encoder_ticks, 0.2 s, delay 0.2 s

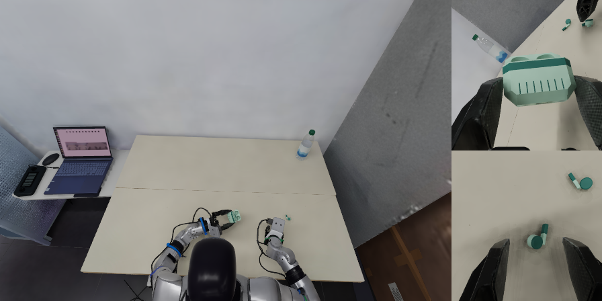R joints 1 -55 6 -32 87 32 -56, 275 -254 36, 70 -23 -67, -30 -95 1, 42. L joints -33 24 -34 23 13 -40 -21, 305 -51 83, 35 -94 -1, -62 -22 -76, 54. Camera -78 -17 1008, 65 -1 -76, 1 -100 2
2058,1427,2111,1686,3033,2412,1407,42,1677,2322,1660,2308,2196,1590,1807,54

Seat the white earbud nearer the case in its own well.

1984,1554,2172,1687,3024,2357,1166,41,1677,2322,1660,2308,2196,1590,1807,13
